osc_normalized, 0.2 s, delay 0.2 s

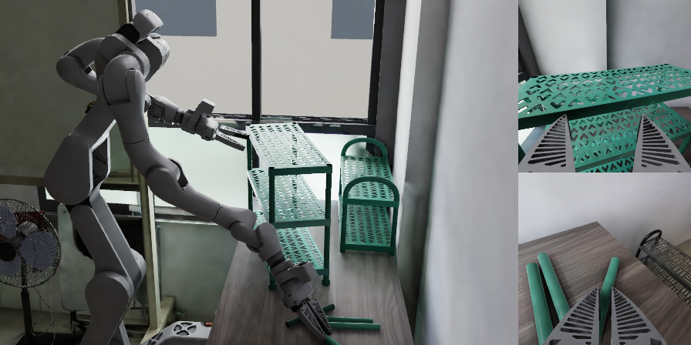R 589 -327 29, 59 -39 -71, -54 -84 1, 18. L 287 263 420, 93 0 -36, -1 -100 -3, 119. Camera 538 -1770 1049, -9 94 -34, 100 10 0

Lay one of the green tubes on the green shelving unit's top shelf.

[-0.014, 0.047, 0.320, -0.001, 0.004, 0.171, 1.00, 0.000, 0.000, 0.000, 0.000, 0.000, 0.000, -0.97]
